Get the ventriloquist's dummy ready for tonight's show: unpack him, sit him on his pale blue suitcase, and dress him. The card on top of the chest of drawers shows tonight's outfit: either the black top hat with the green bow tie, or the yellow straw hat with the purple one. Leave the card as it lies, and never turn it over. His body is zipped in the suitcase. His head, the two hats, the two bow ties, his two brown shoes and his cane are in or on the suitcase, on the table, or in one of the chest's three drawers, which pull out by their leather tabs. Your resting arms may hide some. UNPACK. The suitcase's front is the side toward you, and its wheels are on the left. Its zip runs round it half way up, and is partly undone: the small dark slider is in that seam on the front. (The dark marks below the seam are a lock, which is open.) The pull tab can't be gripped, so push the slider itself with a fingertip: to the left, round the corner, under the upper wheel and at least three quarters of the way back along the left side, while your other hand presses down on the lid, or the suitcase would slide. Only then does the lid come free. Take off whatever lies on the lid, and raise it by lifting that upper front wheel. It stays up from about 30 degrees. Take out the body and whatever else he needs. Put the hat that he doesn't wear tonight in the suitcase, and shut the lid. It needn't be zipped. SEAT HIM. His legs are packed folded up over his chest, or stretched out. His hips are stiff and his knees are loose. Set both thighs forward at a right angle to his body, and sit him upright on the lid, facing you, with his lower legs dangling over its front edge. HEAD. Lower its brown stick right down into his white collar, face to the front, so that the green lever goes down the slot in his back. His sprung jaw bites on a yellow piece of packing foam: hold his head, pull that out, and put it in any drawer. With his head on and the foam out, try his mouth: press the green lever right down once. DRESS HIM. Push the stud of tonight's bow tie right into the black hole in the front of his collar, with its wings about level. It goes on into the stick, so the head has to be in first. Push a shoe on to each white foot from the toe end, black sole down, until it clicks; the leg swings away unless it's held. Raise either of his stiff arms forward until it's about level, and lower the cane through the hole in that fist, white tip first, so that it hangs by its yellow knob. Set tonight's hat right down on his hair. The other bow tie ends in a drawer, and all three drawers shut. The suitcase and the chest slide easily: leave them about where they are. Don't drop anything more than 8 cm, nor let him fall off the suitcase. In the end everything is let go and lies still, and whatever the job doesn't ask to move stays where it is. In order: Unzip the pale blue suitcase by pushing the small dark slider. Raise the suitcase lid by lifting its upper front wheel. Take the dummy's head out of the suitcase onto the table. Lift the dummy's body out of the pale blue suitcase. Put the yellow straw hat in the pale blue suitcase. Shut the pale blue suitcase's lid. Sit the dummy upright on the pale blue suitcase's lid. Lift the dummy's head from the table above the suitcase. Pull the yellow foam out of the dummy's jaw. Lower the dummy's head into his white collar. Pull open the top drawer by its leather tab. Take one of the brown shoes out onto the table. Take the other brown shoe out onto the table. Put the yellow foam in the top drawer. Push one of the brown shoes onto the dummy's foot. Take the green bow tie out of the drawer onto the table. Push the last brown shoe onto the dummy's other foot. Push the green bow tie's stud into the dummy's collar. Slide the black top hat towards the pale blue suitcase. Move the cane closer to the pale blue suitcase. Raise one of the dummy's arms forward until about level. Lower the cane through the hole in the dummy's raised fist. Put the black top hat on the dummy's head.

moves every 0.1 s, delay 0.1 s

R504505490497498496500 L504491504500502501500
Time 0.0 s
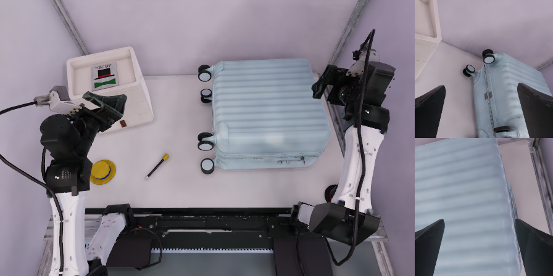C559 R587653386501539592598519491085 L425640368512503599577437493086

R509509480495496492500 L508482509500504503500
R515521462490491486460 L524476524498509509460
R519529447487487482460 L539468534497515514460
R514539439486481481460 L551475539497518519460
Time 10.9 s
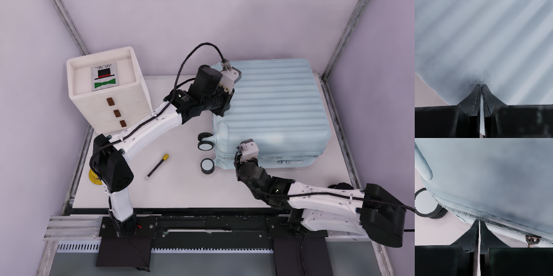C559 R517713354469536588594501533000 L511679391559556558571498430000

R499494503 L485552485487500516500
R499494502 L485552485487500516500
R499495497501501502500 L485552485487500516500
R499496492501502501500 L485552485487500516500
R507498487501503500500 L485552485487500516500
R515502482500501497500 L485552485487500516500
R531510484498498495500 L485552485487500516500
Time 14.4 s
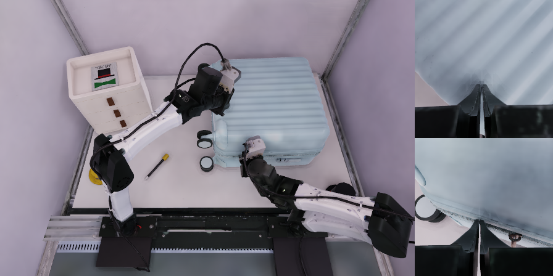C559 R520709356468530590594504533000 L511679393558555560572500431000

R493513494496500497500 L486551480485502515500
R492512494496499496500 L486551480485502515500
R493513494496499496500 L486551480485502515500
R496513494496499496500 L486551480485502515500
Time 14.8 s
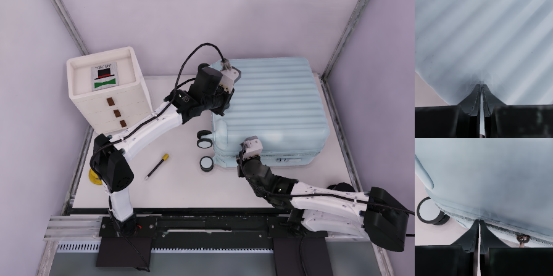C559 R517709356469530590595505531000 L511679393558555560572500431000

R499513494496498496500 L486551480485502515500
R502513494496498496500 L486551480485502515500
R502513494496497495500 L486551480485502515500
R502513494496497495500 L486551480485502515500
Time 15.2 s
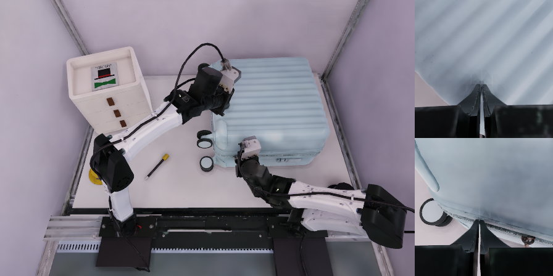C559 R516709356469530590595506530000 L511679393558555560572500431000

R502514494496497495500 L486551480485502515500
R502513494496497495500 L486551480485502515500
R502513494496497495500 L486551480485502515500
R502512495497498496500 L486551480485502515500
R501509496498498497500 L486551480485502515500
R500507497 L486551480485502515500
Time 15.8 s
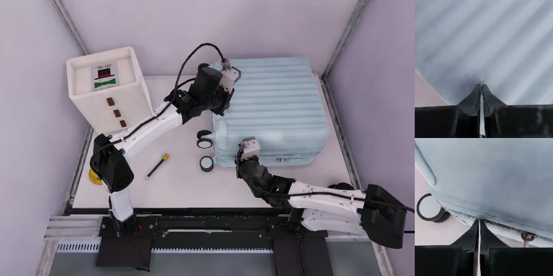C559 R517710356469532590595504531000 L511679393558555560572500431000

R500506498 L486551480485502515500
R501505498 L486551480485502515500
R502505499 L486551480485502515500
R502504499 L486551480485502515500
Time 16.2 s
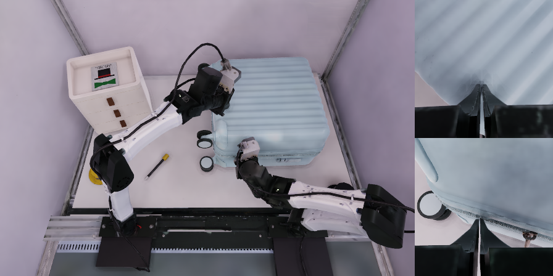C559 R517711355468533589595503532000 L511679393558555560572500431000

R501502500 L486551480485502515500
L486551480485502515500
L486551480485502515500
L486551480485502515500
R500501494500501499500 L486552480485502515500
R500502487500503498500 L486551480485502515500
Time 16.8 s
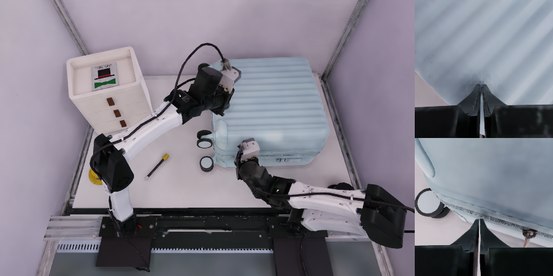C559 R517712355468534589594503533000 L511679393558555560572500431000

R511503484500502497500 L486551480485502515500
R524502486500503497500 L486551480485502515500
R541500494501502498500 L486551480485502515500
R548499498501500498500 L486551480485502515500
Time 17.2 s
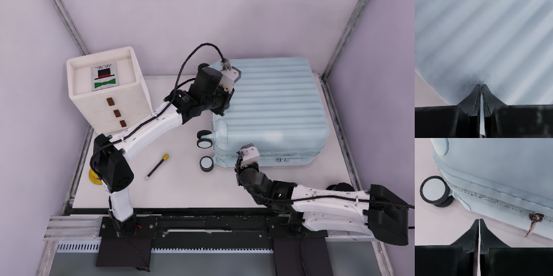C559 R519712349466534588593502536000 L511679393558555560572500431000

R551502501500497497500 L486551480485502515500
R549506500499493494500 L486551480485502515500
R535510503498490492500 L486551480485502515500
R522514506497489490500 L486551480485502515500
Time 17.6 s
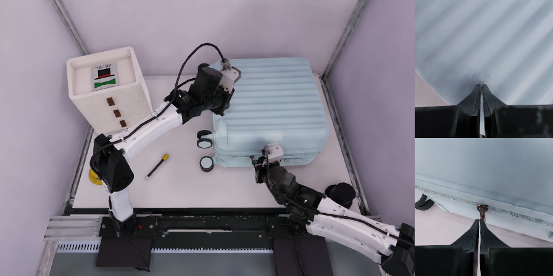C559 R536708351467527591595507532000 L511679393558555560572500431000

R504515509496488490500 L486551480485502515500
R493513510496489492500 L486551480485502515500
R488505506499490496500 L486551480485502515500
R489495505502493500500 L486551480485502515500
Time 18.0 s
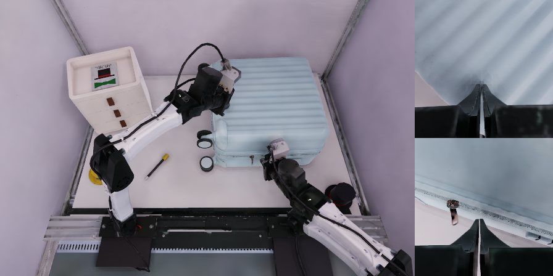C559 R539715354465538586593500538000 L511679393558555560572500431000

R488488504505497502500 L486551480485502515500
R486487505505500503500 L486551480485502515500
R482486504505500503500 L486551480485502515500
R480485505505501505500 L486551480485502515500
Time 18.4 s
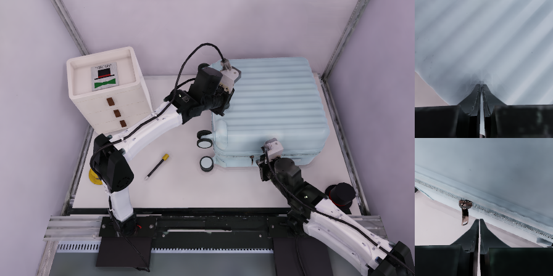C559 R534715353461538584590499543000 L511679393558555560572500431000

R480483506505504506500 L486551480485502515500
R479480508505507507500 L486551480485502515500
R478479509505508507500 L486551480485502515500
R478476511505510508500 L486551480485502515500
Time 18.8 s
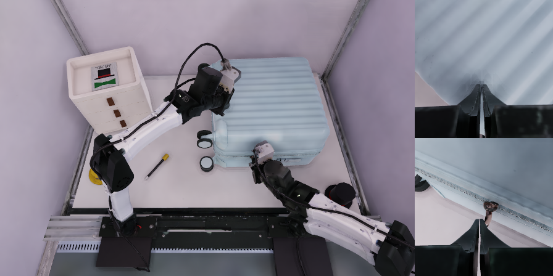C559 R528718352460541582590498544000 L511679393558555560572500431000

R484472513507509509500 L486551480485502515500
R485472512507509509500 L486551480485502515500
R486471512507509510500 L486551480485502515500
R483474510505508509500 L486551480485502515500
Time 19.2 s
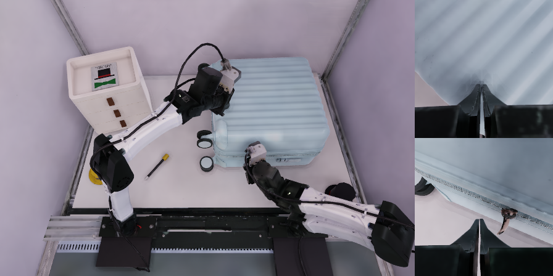C559 R524717352464540584592498540000 L511679393558555560572500431000

R487476510505507508500 L486551480485502515500
R489477509505507508500 L486552480485502515500
R490478509505506507500 L486551480485502515500
R488479508504506507500 L486551480485502515500
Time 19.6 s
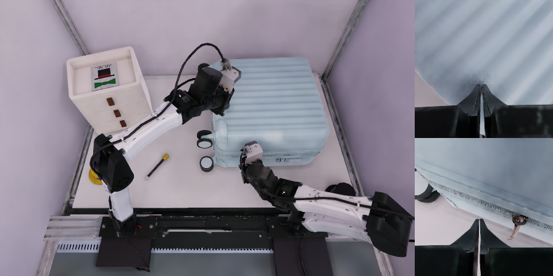C559 R521717353466539586593498537000 L511679393558555560572500431000

R487480508504505507500 L486551480485502515500
R487480508504505507500 L486551480485502515500
R489480508504505507500 L486551480485502515500
R492480508504505506500 L486551480485502515500
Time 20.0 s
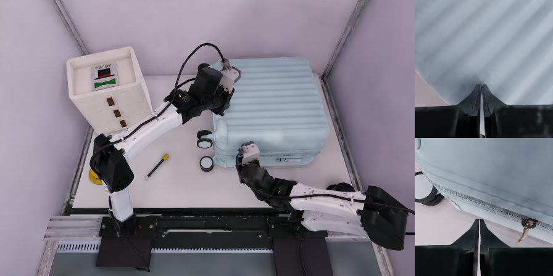C559 R519717353467539586593498536000 L511679393558555560572500431000

R494480507504504506500 L486551480485502515500
R495481507504504506500 L486551480485502515500
R495481507503503506500 L486551480485502515500
R495482507503503506500 L486551480485502515500
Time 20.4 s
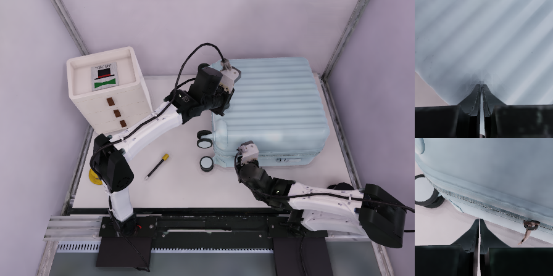C559 R518716353468538587594499535000 L511679393558555560572500431000

R495484506503502505500 L486551480485502515500
R498490504502502503500 L486551480485502515500
R501496502 L486551480485502515500
L486551480485502515500
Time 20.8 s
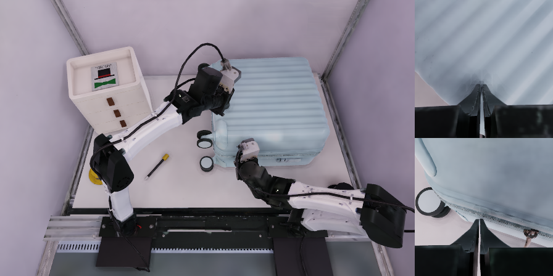C559 R517712355468534589594503533000 L511679393558555560572500431000

L486551480485502515500
L486551480485502515500
L486552480485502515500
R501501499500502500500 L486551480485502515500
R501502497499504499500 L486551480485502515500
R502503495499510499500 L486551480485502515500
R502506493499513497500 L486551480485502515500
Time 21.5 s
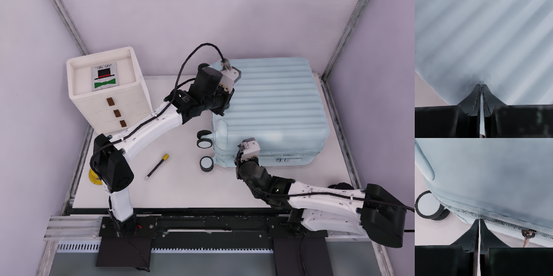C559 R517711355470533590595504530000 L511679393558555560572500431000

R505510492498516496500 L486551480485502515500
R510512492498519495500 L486551480485502515500
R516510493499519495500 L486551480485502515500
R521510493499518495500 L486551480485502515500
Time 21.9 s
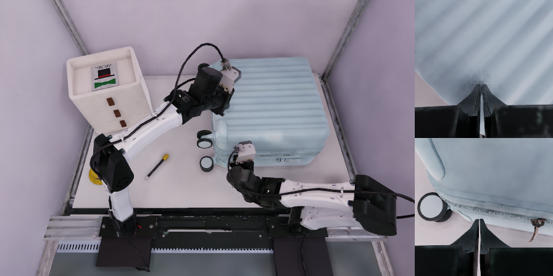C559 R514711353482534592598504518000 L511679393558555560572500431000

R533509495500514495500 L486552480485502515500
R543509497500509495500 L486551480485502515500
R548508497500505495500 L486551480485502515500
R553509497500503494500 L486551480485502515500
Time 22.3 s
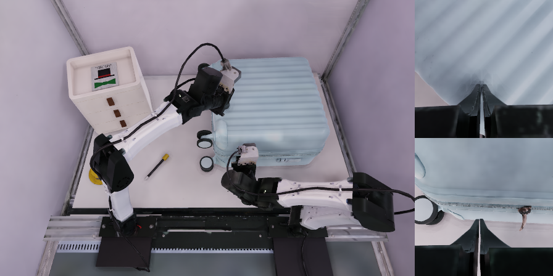C559 R520711352492534594600506507000 L511679393558555560572500431000

R552512498499502492500 L486551480485502515500
R548517497497500489500 L486551480485502515500
R535520500496498488500 L486551480485502515500
R523521504495496487500 L486551480485502515500
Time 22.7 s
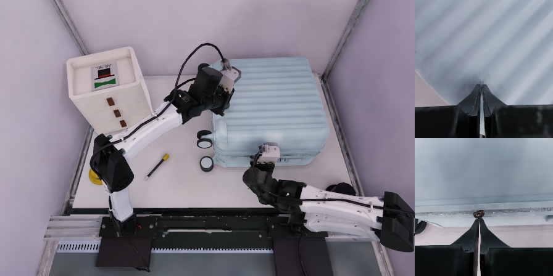C559 R535708353496529596599511500000 L511679393558555560572500431000

R511522508495495487500 L486551480485502515500
R504520510495494489500 L486551480485502515500
R499518506496494492500 L486551480485502515500
R497515502497494494500 L486551480485502515500
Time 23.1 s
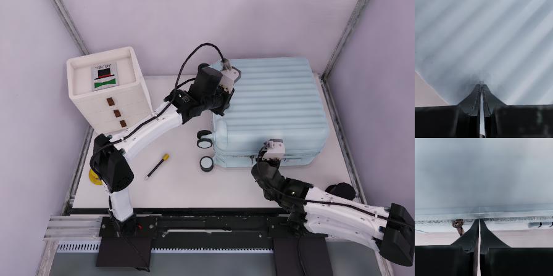C559 R538709356499532595600505500000 L511679393558555560572500431000

R494515498497494495500 L486551480485502515500
R492513498497496496500 L486551480485502515500
R489513498497496496500 L486551480485502515500
R486511499498496497500 L486551480485502515500
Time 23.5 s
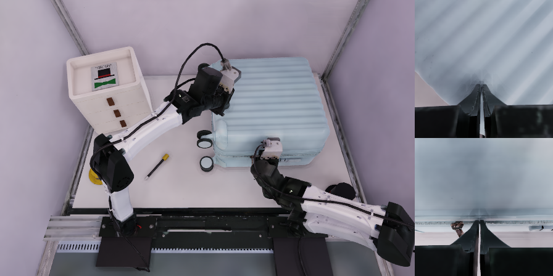C559 R537711357498533594600502502000 L511679393558555560572500431000

R485507499499496499500 L486551480485502515500
R485502499500497502500 L486551480485502515500
R484497499501497504500 L486551480485502515500
R484497500500498504500 L486551480485502515500
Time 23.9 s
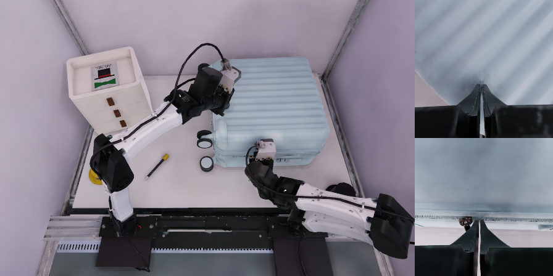C559 R534713356496535594600500504000 L511679393558555560572500431000

R483499500 L486551480485502515500
R478499499500497503500 L486551480485502515500
R479498499500497504500 L486552480485502515500
R477497499500496506500 L486551480485502515500
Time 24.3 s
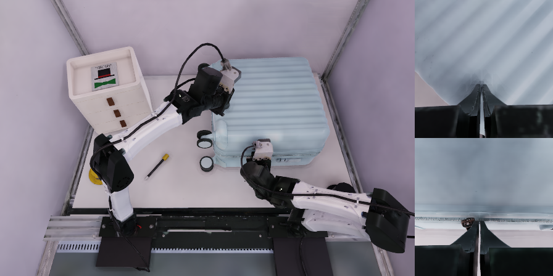C559 R533714357500534594600495502000 L511679393558555560572500431000

R476497499500496508500 L486551480485502515500
R474497499499495508500 L486551480485502515500
R473497499499495508500 L486551480485502515500
R473497499499495508500 L486551480485502515500
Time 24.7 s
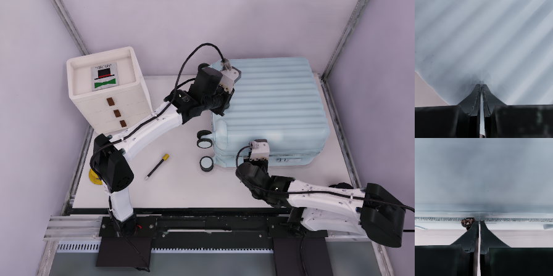C559 R531714357501535594600495501000 L511679393558555560572500431000

R472496499500495508500 L486551480485502515500
R475496499500495508500 L486551480485502515500
R478496499500495509500 L486551480485502515500
R480496499500495509500 L486551480485502515500
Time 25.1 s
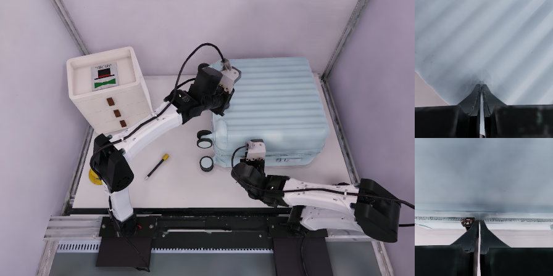C559 R529714357500535594600494502000 L511679393558555560572500431000

R481495499500495509500 L486551480485502515500
R481495499500495508500 L486551480485502515500
R481495499500495508500 L486551480485502515500
R483496499500496508500 L486551480485502515500
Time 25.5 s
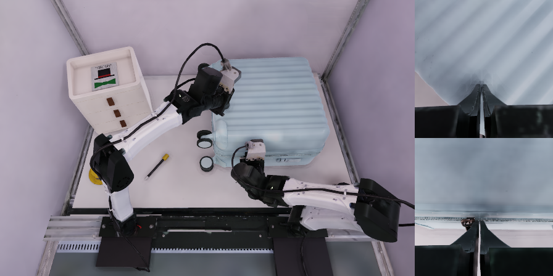C559 R528714357499535594600496502000 L511679393558555560572500431000

R486496499500496506500 L486551480485502515500
R490497499500497504500 L486551480485502515500
R495498500 L486551480485502515500
L486551480485502515500
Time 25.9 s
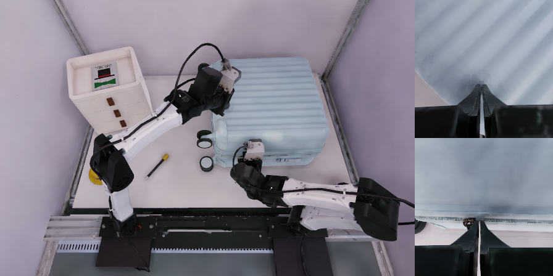C559 R524713357494534594600503506000 L511679393558555560572500431000

R502501500 L486551480485502515500
R503501500 L486551480485502515500
R504502500 L486551480485502515500
R504502500 L486551480485502515500
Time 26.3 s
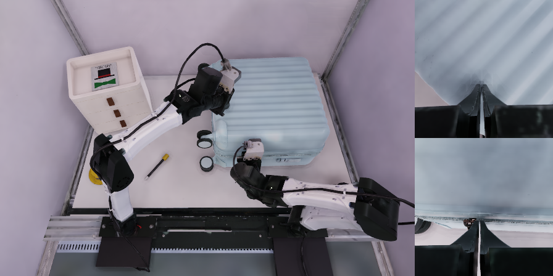C559 R523713356493534594600503507000 L511679393558555560572500431000

R504502500 L486551480485502515500
R503502500 L486551480485502515500
R503502500 L486551480485502515500
R503502500 L486551480485502515500
R503502500 L486551480485502515500
R503502500 L486551480485502515500
R503502500 L486551480485502515500
R503502500 L486551480485502515500
R503502500 L486551480485502515500
R503502500 L486551480485502515500
R503502500 L486551480485502515500
R500502500 L486551480485502515500
R498502499 L486551480485502515500
R492501500 L486551480485502515500
R487500499 L486551480485502515500
R482499499 L486551480485502515500
R479498499 L486551480485502515500
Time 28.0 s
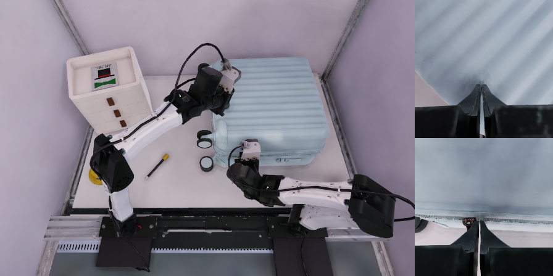C559 R522714357495535594600498506000 L511679393558555560572500431000

R477497499500501505500 L486551480485502515500
R476497499500501506500 L486551480485502515500
R476496499500501506500 L486551480485502515500
R477496499500501506500 L486551480485502515500
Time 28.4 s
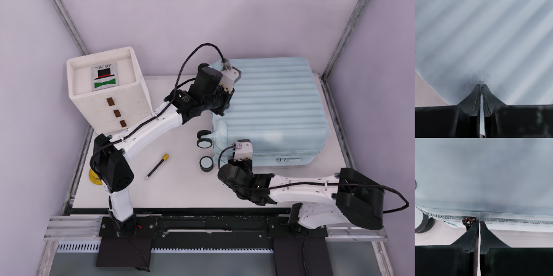C559 R517714357496535593600496506000 L511679393558555560572501431000

R477496500500501506500 L486551480485502515500
R477496500501501506500 L486551480485502515500
R477495500501501506500 L486551480485502515500
R479495500501501506500 L486551480485502515500
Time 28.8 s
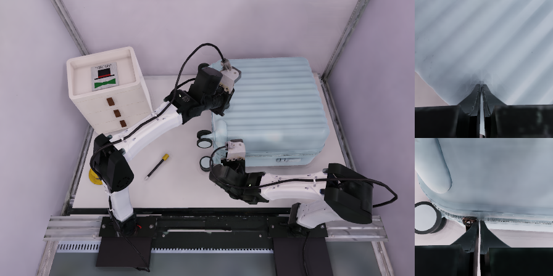C559 R511714357495536593600497506000 L511679393557555561572501431000

R483495500501501506500 L486551480485502515500
R486495500501504506500 L486551480485502515500
R486495500501507506500 L486551480485502515500
R488495500501507506500 L486551480485502515500
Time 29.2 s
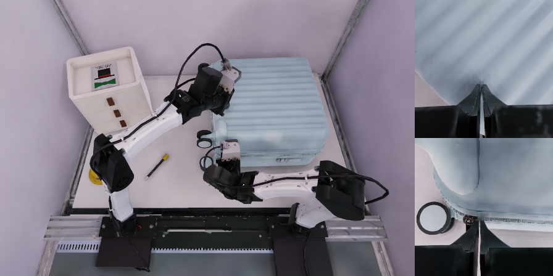C559 R507715357497537593600497505000 L511679393557555561572501431000

R490495500502510505500 L486551480485502515500
R493495500502511505500 L486551480485501515500
R493496500502513504500 L486551480485502515500
R495497500502513504500 L486551480485502515500
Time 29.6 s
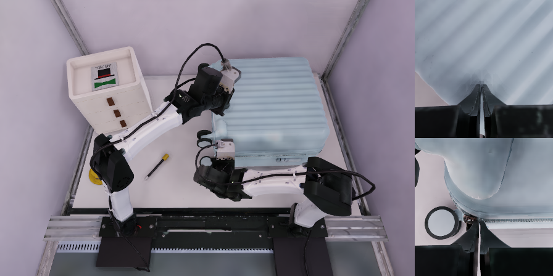C559 R504714357503537593600498497000 L511679393557555561572501431000

R498497499502510504500 L486551480485502515500
R501497498502507504500 L486551480485502515500
R502497498503504503500 L486551480485501515500
R503497498503503502500 L486551480485502515500
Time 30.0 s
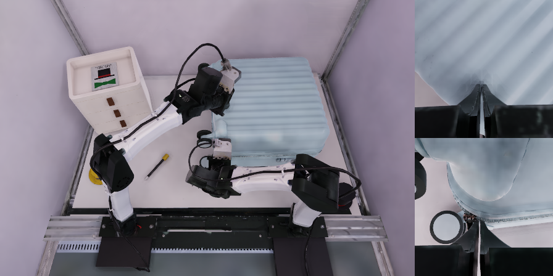C559 R502714358510537592599501489000 L511679393557555561572501431000

R503497499503502500500 L486551480485502515500
R503497499503502500500 L486551480485502515500
R503497499502501499500 L486551480485501515500
R503498500 L486551480485501515500
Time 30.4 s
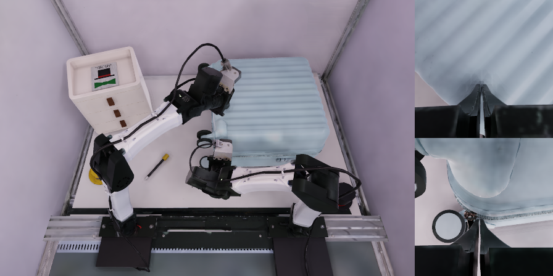C559 R502714357510537593599503488000 L511679393557555561572501431000

R504498501 L486551480485502515500
R504498502 L486551480485502515500
R504499502 L486551480485501515500
R503499501 L486551480485502515500
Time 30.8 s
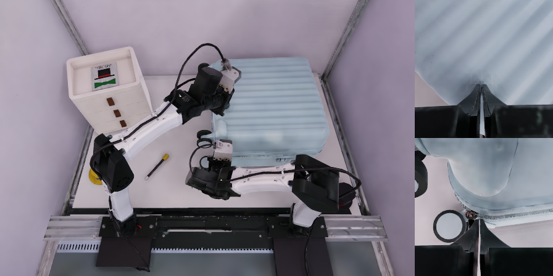C559 R502713357510536593599503488000 L511679393557555561572501431000

R503500501 L486551480485501515500
R503501501 L486551480485502515500
R502501500 L486551480485501515500
R502501500 L486551480485502515500
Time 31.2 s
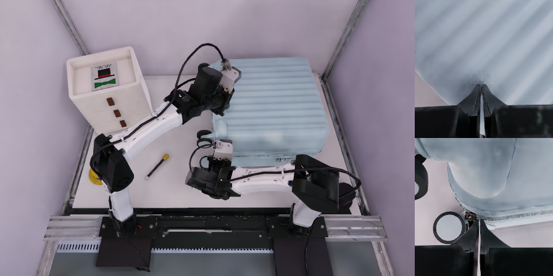C559 R502713357510535593599503488000 L511679393557555561572501431000

R502501500 L486551480485502515500
R502501500 L486551480485502515500
L486551480485502515500
R502501494500498499500 L486551480485502515500
R504501489500496498500 L486551480485502515500
R510500480499493497500 L486551480485501515500
R515498471499490496500 L486551480485502515500
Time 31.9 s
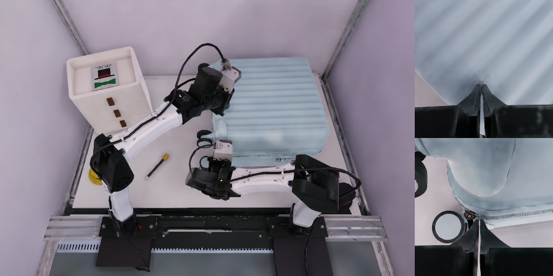C559 R503714355509535593599501490000 L511679393557555561572501431000

R531481474494491496500 L487544481486502513500
R545467482489494496500 L489538482487501512500
R559460489482497494500 L491524485489501509500
R566463491477497492500 L494510487491501507500
